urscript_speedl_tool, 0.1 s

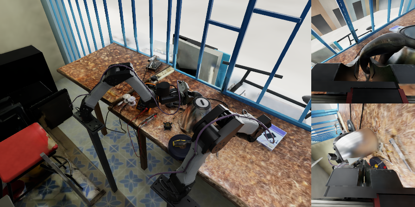R 303 731 593, -29 56 77, 15 82 -55, 0. L 215 726 812, 96 -7 26, 27 25 -93, 30. Camera 853, 0 70 72, 100 0 0

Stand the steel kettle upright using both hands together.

speedl(in_tool([0.007, 0.006, -0.008, 0.00, 0.03, 0.02]), a=5) # right
rq_move(255) # right
speedl(in_tool([-0.001, -0.016, 0.004, 0.00, 0.00, 0.03]), a=5) # left
rq_move(255) # left
